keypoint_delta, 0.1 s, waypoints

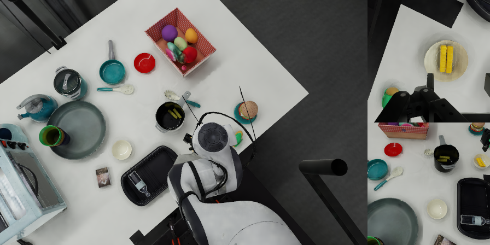R 66 883 65, 0 100 0, -90 0 44, 63. Camera 1021, 0 98 18, 100 0 0

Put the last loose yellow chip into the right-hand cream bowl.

R503476490524499489480501511
